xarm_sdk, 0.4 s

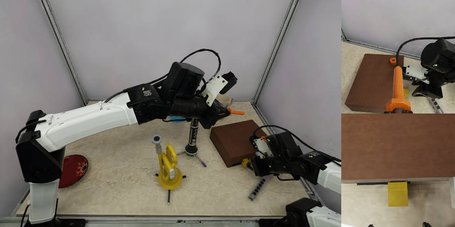R 211 -334 71, 54 14 -83, 24 -97 0, 41. L 208 -153 352, 32 -87 -38, -94 -35 0, 9. Camera -170 7 659, 77 0 -64, 0 -100 0
right.set_servo_cartesian([211.2, -334.3, 71.0, -179.8, -33.7, 14.0])
right.set_gripper_position(369)
left.set_servo_cartesian([208.2, -153.2, 352.0, -179.8, -67.6, -69.9])
left.set_gripper_position(84)

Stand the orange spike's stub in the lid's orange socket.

right.set_servo_cartesian([205.6, -322.6, 144.4, -162.0, -25.9, -5.0])
right.set_gripper_position(325)
left.set_servo_cartesian([208.2, -153.2, 352.0, -179.8, -67.5, -69.8])
left.set_gripper_position(23)
